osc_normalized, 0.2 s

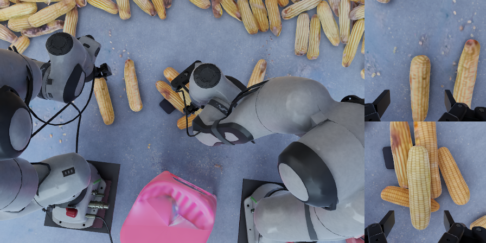R 315 -54 139, 0 -1 -100, 73 -69 1, 77. L 356 332 139, 0 0 -100, 41 -91 0, 83. Camera 71 -16 1304, 15 2 -99, 11 -99 0

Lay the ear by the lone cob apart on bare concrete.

[0.000, -0.005, 0.001, 0.000, -0.001, -0.004, -0.74, 0.000, 0.000, 0.000, 0.000, 0.000, 0.000, -0.89]
